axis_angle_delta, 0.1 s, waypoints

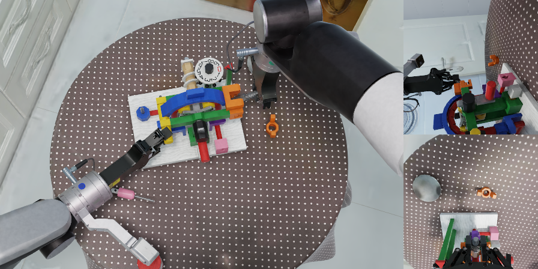R 526 -85 144, -1 4 -100, -97 -25 0, 14. L 435 82 122, 70 -70 -13, -3 15 -99, 16. Camera 123 -6 1075, 32 2 -95, 6 -100 0

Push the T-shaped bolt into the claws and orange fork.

right position: -0.3 1.2 1.2; rotation: 0.87 0.33 0.38 0.4; gripper: 1.1
left position: -0.1 -0.1 0.0; rotation: -0.03 0.19 -0.98 0.7; gripper: 0.0
